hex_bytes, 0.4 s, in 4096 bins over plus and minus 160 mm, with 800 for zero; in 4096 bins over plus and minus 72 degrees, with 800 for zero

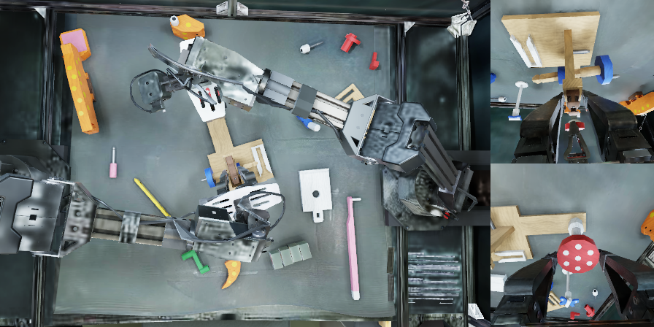R -34 715 188, 0 100 1, -28 -1 96, 51. L 18 733 19, -13 86 49, -96 2 -29, 22. Camera 846, 6 100 5, 100 -6 0

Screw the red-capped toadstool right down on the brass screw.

7FA805805804802BD33E580C807805800800800FFF
